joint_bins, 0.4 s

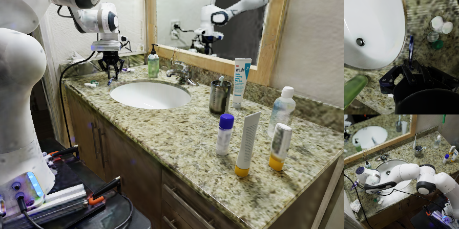R joints 28 50 14 -72 -13 118 3, 584 445 20, -1 -2 -100, -65 76 -1, 35. Camera -89 -585 377, 67 60 -43, 68 -74 2

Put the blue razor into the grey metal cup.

128 128 127 128 128 129 128 0
